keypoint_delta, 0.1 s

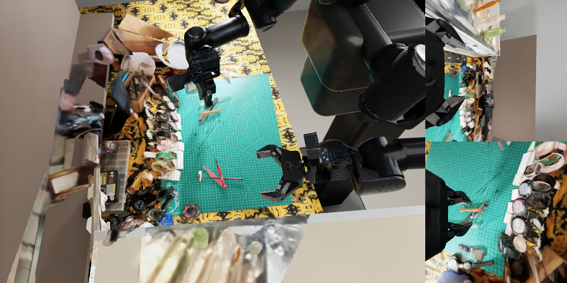R -27 965 799, 0 100 0, -38 0 92, 45. L 103 750 381, -97 24 -2, -2 1 100, 107. Camera 1040, 0 84 54, 100 0 0

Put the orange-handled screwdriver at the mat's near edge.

R500500500498501504501501495
